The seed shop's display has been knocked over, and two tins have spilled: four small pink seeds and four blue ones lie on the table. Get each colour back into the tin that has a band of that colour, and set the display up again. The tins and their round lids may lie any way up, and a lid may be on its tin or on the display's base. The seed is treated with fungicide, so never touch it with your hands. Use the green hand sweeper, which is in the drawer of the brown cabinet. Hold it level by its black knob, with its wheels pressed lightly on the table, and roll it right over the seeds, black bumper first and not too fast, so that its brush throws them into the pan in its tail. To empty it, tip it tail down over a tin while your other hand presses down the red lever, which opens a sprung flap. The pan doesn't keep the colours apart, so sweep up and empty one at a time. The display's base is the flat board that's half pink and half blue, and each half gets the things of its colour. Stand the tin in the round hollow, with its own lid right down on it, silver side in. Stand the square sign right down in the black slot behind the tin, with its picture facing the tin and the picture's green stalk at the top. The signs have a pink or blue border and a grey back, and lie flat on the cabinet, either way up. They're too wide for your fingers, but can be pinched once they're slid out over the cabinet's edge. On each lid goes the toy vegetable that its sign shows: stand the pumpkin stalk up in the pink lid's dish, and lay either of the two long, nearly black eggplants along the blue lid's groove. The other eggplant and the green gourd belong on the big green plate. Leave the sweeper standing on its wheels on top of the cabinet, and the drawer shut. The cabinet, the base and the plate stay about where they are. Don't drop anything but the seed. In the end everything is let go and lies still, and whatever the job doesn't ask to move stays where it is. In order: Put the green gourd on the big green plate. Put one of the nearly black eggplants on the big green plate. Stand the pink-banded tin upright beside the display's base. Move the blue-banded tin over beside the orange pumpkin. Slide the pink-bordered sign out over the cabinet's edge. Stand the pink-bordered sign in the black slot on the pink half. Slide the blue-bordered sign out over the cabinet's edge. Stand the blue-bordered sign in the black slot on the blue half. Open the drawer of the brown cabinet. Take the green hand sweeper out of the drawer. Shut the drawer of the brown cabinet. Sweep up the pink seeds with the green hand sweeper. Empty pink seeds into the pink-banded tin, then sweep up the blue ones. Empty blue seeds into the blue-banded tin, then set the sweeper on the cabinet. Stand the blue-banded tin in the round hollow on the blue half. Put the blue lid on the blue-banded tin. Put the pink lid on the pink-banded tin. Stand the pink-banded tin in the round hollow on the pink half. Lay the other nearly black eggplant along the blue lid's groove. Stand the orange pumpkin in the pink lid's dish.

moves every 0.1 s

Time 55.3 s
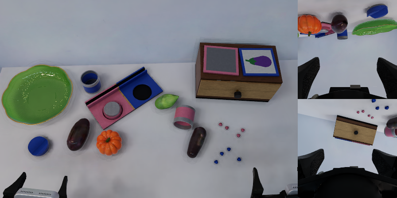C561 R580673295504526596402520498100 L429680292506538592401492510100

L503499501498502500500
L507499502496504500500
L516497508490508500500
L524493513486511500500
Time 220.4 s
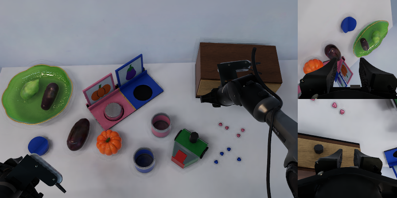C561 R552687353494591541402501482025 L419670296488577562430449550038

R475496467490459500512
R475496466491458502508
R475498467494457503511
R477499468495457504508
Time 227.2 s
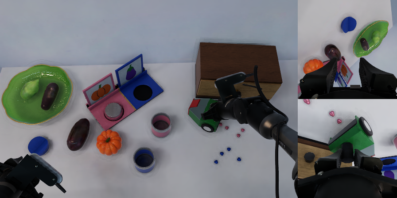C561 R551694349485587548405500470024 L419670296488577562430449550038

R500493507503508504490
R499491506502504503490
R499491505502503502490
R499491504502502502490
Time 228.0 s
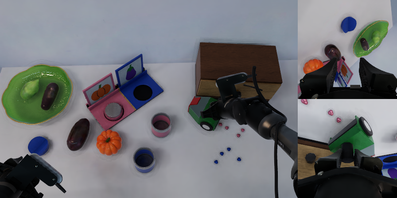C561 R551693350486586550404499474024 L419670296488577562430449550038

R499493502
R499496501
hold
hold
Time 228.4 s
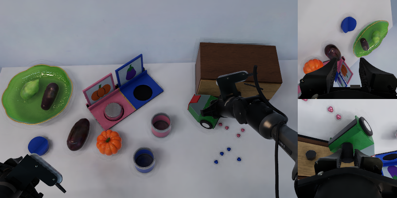C561 R551692350485585551403499474024 L419670296488577562430449550038

hold
R500504500
R500508501499501501490
R501514500498501502490
R502519500
R503521499497500500490
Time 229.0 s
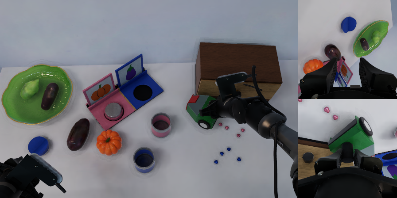C561 R550694351483585550403496475024 L419670296488577562430449550038

R505521496496500499490
R505520494496500499490
R505519493496500499490
R505518493496500499490
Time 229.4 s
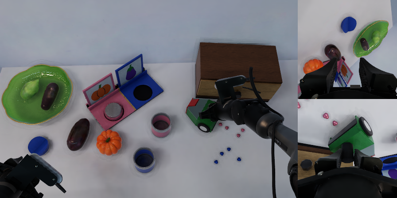C561 R550697350483586548403495475024 L419670296488577562430449550038

R505517493496500498490
R506516494496500498490
R506516494496500498490
R505515494496500498490
R505515494496500498490
R510515491496500498490
R515515488496500499490
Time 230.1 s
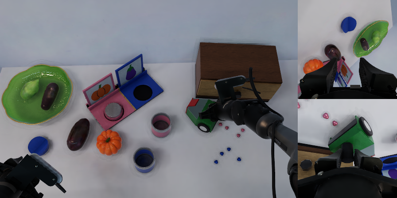C561 R550698350483586549403496475024 L419670296488577562430449550038

R521515483496500499490
R526515479495501499490
R528515477495501499490
R528515476495501499490
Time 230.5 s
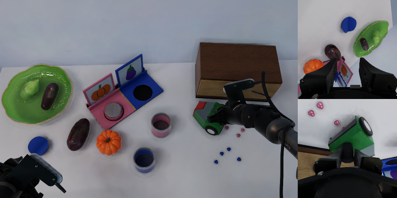C561 R557698347483585549403496475024 L419670296488577562430449550038

R527515476495500499490
R526515476494500500490
R526515475494500500490
R525515474494500500490
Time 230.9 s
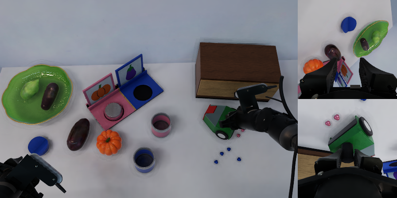C561 R565698343484585550403496475024 L419670296488577562430449550038

R524515473494500500490
R523515473494499501490
R522515473493499501490
R521515472493499502490
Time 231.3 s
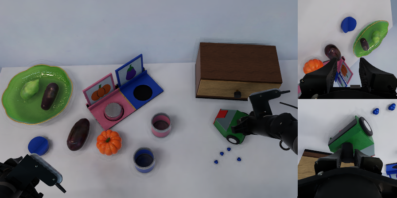C561 R574698339485585550403497475024 L419670296488577562430449550038

R519514472493499502490
R519515471494499502490
R518515472494499502490
R517515472494498503490
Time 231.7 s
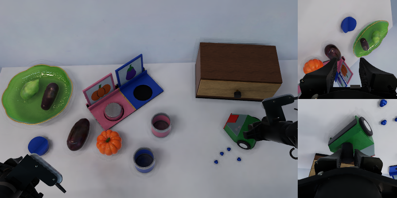C561 R582698334485585550403497476024 L419670296488577562430449550038

R517514472493498503490
R517514471493498503490
R512514474494498503490
R508515476494498503490
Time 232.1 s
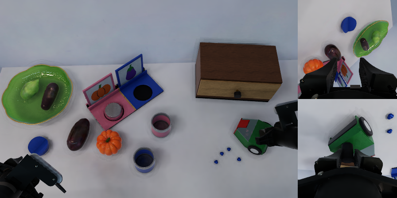C561 R589698330485585550403497475024 L419670296488577562430449550038

R501514481494498503490
R497514483494498503490
R494514485494498504490
R493514485494498503490
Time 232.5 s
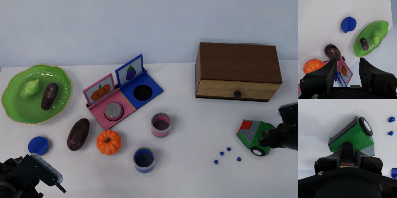C561 R590698329485585550403498475024 L419670296488577562430449550038

R493514486494499504490
R493514486494499504490
R494514487495499503490
R494513488495499503490
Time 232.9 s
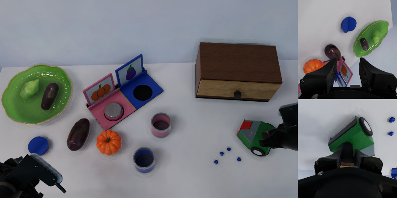C561 R591698329485585550403497475024 L419670296488577562430449550038

R494513488495499503490
R494513488495499503490
R494512488495499503490
R494512488494500503490
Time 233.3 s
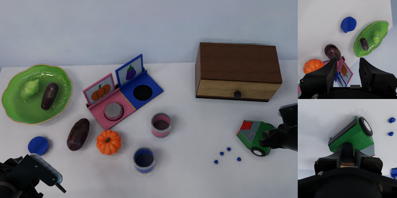C561 R591698329485585550403498475024 L419670296488577562430449550038

R494513488494500503490
R493513489494499503490
R493512489495499503490
R493512489495499503490
R493513489495499503490
R495508492495499503490
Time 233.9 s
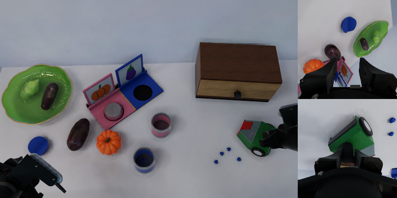C561 R591698329485585550403498475024 L419670296488577562430449550038

R496504495495499503490
R497496497495499503490
R497488500495499503490
R497484500496498502490
